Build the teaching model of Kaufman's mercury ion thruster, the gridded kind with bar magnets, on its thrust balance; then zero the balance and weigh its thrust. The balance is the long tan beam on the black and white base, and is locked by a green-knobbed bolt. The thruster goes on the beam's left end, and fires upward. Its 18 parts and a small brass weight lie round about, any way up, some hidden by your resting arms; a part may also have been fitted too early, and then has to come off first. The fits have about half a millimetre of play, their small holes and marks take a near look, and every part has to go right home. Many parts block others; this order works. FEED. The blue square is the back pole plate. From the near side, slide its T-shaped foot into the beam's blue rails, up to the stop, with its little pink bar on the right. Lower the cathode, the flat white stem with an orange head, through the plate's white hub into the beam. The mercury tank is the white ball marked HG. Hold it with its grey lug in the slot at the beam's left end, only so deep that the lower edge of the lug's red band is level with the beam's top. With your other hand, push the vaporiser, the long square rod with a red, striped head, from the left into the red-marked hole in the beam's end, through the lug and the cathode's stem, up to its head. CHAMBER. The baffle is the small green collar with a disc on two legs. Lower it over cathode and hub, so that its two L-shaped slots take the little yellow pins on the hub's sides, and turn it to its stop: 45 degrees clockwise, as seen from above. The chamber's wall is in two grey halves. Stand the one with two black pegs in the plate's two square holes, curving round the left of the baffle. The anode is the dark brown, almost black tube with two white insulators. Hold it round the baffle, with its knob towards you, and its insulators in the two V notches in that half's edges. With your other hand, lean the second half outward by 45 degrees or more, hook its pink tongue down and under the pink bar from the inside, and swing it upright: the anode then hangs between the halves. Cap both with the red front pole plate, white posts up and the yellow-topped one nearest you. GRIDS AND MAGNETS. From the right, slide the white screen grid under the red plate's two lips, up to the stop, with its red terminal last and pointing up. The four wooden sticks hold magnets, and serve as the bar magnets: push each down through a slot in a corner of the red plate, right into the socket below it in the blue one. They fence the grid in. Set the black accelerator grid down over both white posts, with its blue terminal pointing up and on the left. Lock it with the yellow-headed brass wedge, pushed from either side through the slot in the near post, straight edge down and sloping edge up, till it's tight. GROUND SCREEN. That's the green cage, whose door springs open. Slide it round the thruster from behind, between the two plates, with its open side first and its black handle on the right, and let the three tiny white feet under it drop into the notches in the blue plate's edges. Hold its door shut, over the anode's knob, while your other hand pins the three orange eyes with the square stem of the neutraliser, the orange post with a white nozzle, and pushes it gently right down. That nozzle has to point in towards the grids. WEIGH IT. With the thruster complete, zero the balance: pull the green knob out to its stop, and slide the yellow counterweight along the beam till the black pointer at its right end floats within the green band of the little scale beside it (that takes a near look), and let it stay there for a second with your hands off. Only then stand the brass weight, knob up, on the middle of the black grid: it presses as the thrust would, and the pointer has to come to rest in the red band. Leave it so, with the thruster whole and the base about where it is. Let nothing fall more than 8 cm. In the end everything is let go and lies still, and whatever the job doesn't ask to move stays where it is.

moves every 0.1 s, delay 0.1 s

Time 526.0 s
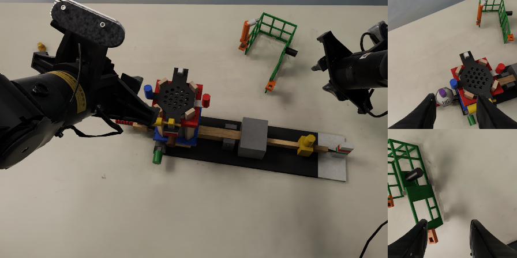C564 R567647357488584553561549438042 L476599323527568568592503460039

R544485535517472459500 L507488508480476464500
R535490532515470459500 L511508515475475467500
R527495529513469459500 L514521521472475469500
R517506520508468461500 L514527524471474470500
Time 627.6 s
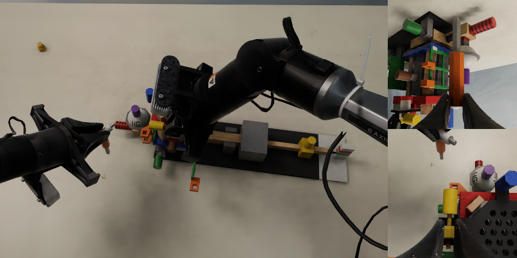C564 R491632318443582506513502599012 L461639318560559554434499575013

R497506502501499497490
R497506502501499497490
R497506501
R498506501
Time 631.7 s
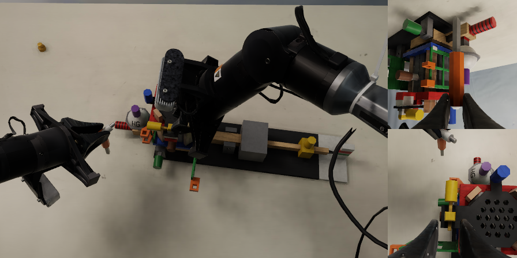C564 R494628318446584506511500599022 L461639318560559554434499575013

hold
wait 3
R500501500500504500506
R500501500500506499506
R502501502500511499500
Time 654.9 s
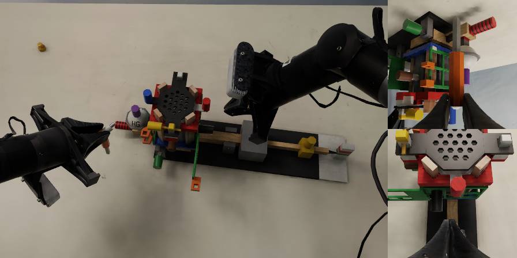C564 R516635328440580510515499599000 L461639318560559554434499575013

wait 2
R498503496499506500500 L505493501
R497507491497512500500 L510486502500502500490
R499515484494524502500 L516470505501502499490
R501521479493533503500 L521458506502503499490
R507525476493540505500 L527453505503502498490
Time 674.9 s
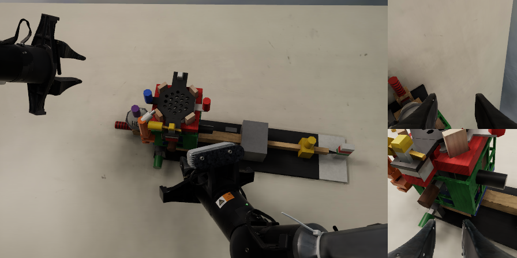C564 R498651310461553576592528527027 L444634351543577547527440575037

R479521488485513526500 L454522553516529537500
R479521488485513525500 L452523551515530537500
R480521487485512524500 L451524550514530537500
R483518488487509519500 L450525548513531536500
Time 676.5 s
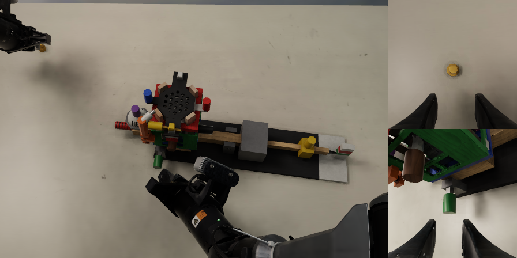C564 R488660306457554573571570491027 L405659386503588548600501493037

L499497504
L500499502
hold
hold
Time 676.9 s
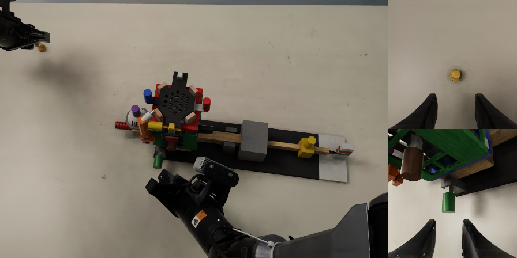C564 R488660305457554572572569491027 L404659387502587550600502493037

hold
R498503505
R495505510
R489510517
R486513524
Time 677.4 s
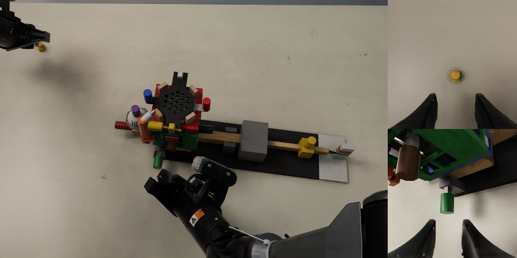C564 R487662307458555572572569490027 L404658387502587550600502493037

R485514524501499502500
R486513522
R489509516
R492505511
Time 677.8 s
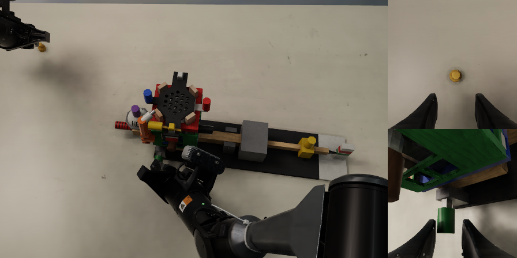C564 R483667314457554572572569491027 L405658387502587550600502493037

R496501506
R498500503
R499499502
R499499502
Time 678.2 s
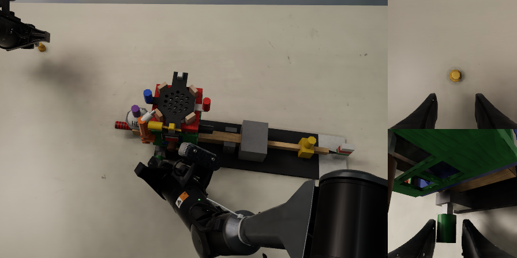C564 R482668315457554572572569491027 L405658387502587550600502493037

R499498502
R499498502
R499498502
R499499501500500500495
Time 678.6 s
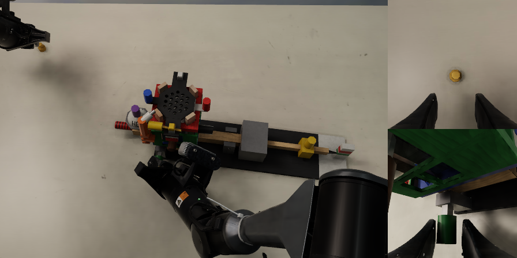C564 R481668316457554572571569491027 L405658387502587550600502493037

R500499501500500500495
R500499500500500500492
R501500500500500500492
R500500500500500500492
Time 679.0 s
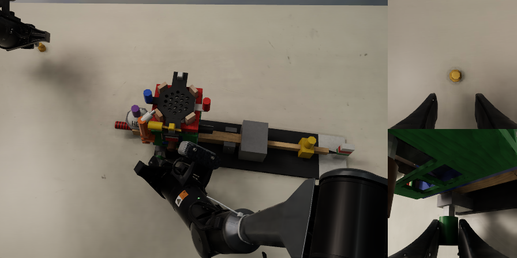C564 R481668316456554572571570491018 L405658387502587550600502493037

R501500500500500500493
R501500500500500500495
R500500500500500500495
R501500500500500500506
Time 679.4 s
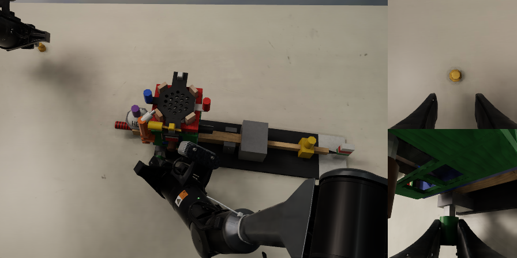C564 R481668316456554572571570491017 L405659387502587550600502493037

hold
hold
hold
R500500496500500500508
R499500493
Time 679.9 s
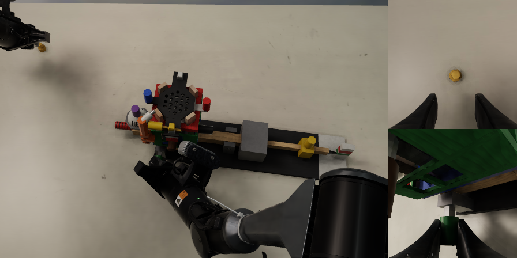C564 R481668316456554572571570491017 L405659387502587550600502493037

R498500489
R499500487
R499500486
R499500486
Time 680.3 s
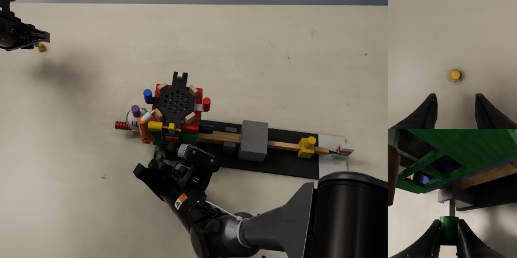C564 R481668314456553572571570491017 L405659387502587550600502493037

R499500490
R500500493
R500500495
R500500495
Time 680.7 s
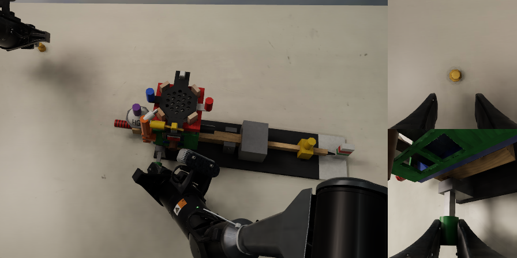C564 R481668312457553573571570491017 L405659387502587550600502493037

R500500495
R500500495
R500500497
R500500497
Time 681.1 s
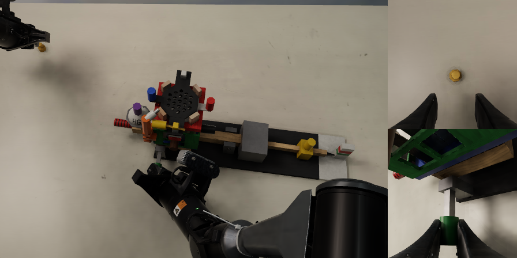C564 R481668312457553573571570491017 L405659387502587550600502493037

R500500498
R500500497
R500500497
R500500498
R500500498
R500500497
R500500498
R500500498
R500500496
R500500496
R500500496
R500500496
R500500496
R500500496
R500500496
R500500496
R500500496
R500500496
R500500496
R500500496
R500500496
R500500496
R500500496
R500500498500500500490
R501500500
R500500500500500499518
R500500500500500500518
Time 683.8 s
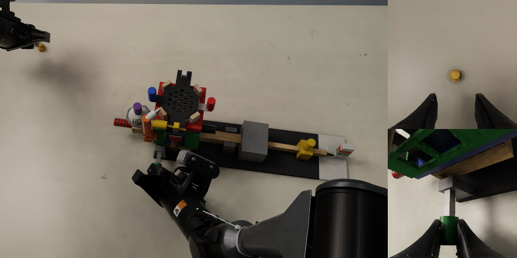C564 R481668312457553573571570491019 L405659387502587550600502493037

R501500500500500500511
R501500502
R501499503
R500498503
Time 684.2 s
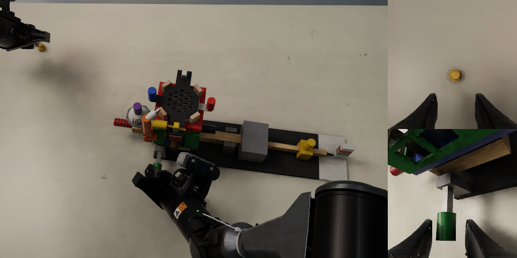C564 R481669311457554572572569491033 L405659387502587550600502493037

R502496498
R504493492
R509486485
R513481480499500501500
R512468486497500504510
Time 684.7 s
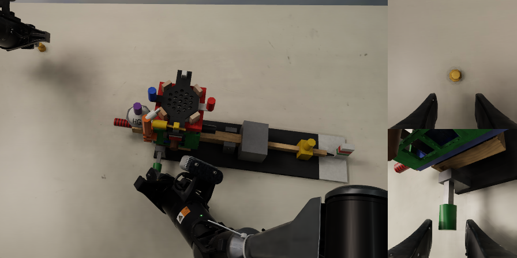C564 R483666307456554572571570491033 L405659387502587550600502493037

R510459493496500508510
R506444501494497513500
R506434509493495516500
R510428511495494517500
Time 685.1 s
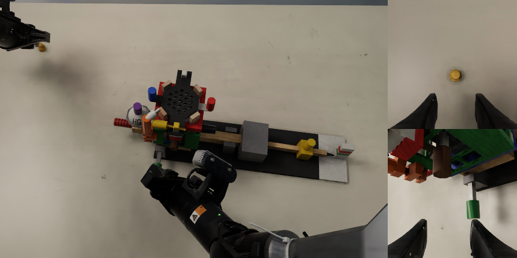C564 R485650305449552568562577488042 L405659387502587550600502493037

R514425510497492516500
R521428505500492514500
R527430503501492512500
R532453508499495507500
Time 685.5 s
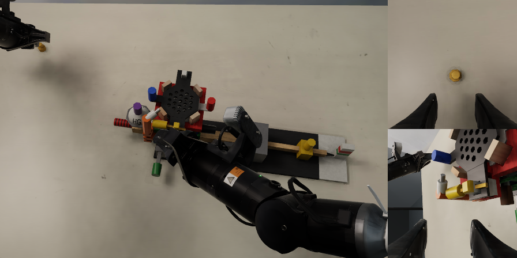C564 R490624309435543563546588487042 L405659387502587550600502493037

R535473515496499502500
R538507525487505496500
R540531532479508493500
R545543534473512493500
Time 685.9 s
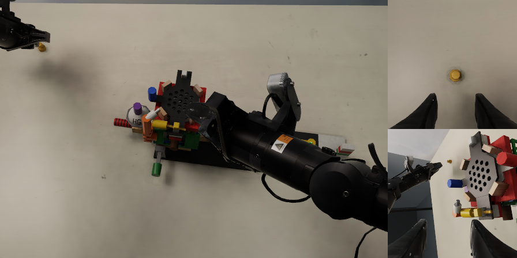C564 R502617315435546560543588480042 L405659387502587550600502493037

R548547534469514494500
R555549529467516496500
R560548524466517497500
R564544515464519501500
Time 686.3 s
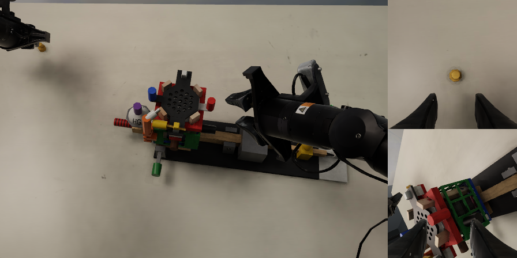C564 R520632326449570551542572444042 L405659387502587550600502493037

R567541508463520503500
R568536498462521507500
R568532491461522509500
R564524483462523513500
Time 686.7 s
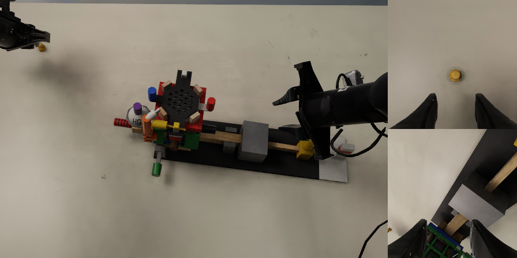C564 R543645330457585530521542412042 L405659387502587550600502493037

R560518477464522515500
R545510477471518514500
R533505481478513512500
R517501488487507507500
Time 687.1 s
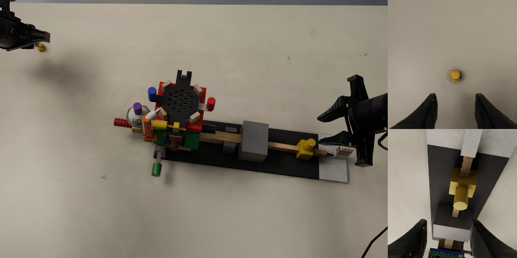C564 R562650325451587510494508401042 L405659387502587550600502493037

R507500494493503504500
R502500498496501502500
R501500499497500501500
hold
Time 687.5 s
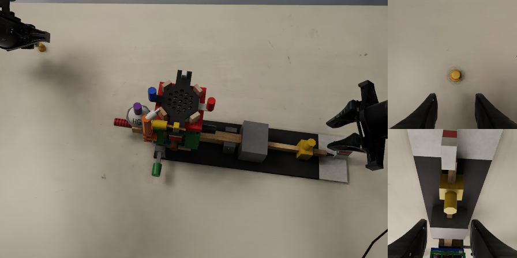C564 R565650323448585506490501401042 L405659387502587550600502493037

hold
hold
hold
hold
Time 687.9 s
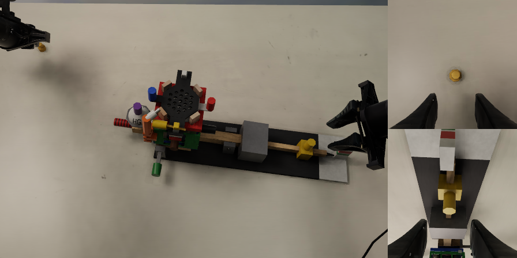C564 R565650323448585504490499400042 L405659387502587550600502493037

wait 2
R496505501
R492510502501500501500
R486519503
R481527503
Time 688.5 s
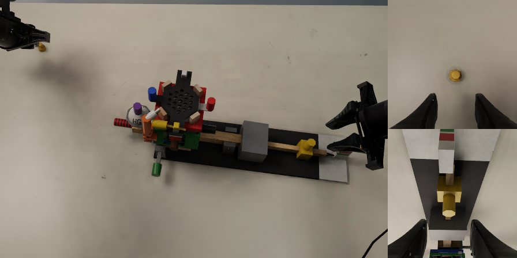C564 R564652323448585504490498401042 L405659387502587550600502493037

R480528503
R482526504
R487519504
R491513503
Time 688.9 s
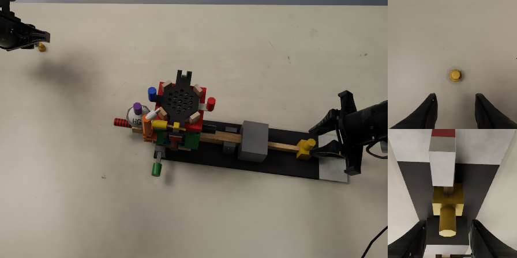C564 R559660323447585503490498400042 L405659387502587550600502493037

R495508501
R497505500
R498503500500501500495
R498502499500501500495
